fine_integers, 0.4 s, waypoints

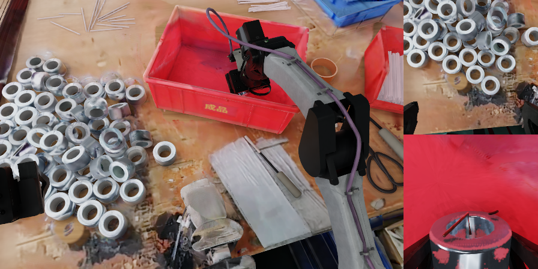R 584 -185 39, 35 2 -93, 10 -99 1, 60. L 273 289 311, 46 -1 -89, -1 -100 1, 90. Camera 100 37 702, 46 -9 -88, -20 -98 0
58401,-18545,3942,-30810,-1636,-5666,5991,27258,28935,31078,30437,-117,7443,8960

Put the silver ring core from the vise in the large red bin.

59221,-18672,3707,-30577,-1581,-6095,1876,27257,28936,31079,30436,-116,7445,8960
